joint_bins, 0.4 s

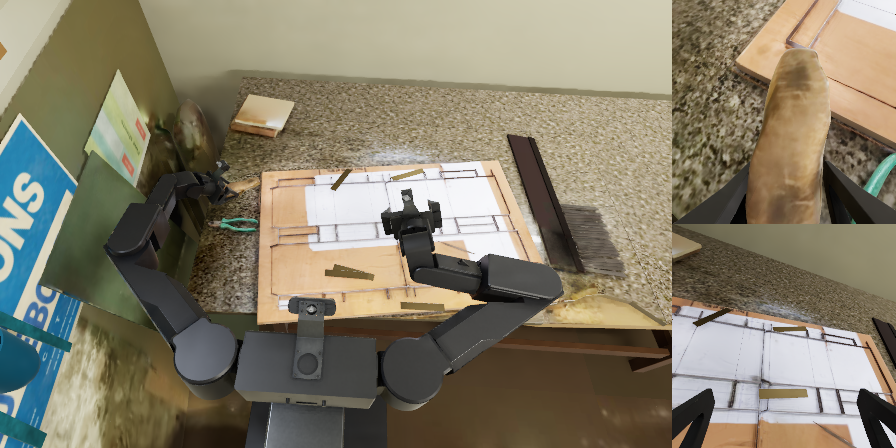R joints -90 55 83 -138 -36 -65 82, 423 -225 293, 93 -1 -38, 10 -95 28, 100. L joints 83 -47 -94 46 79 -51 -26, 614 331 79, 46 -56 -69, -78 -62 -2, 47. Camera -184 -46 1088, 56 1 -83, 5 -100 2

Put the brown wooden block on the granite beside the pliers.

128 128 128 128 128 128 128 253 120 130 128 116 118 124 143 8
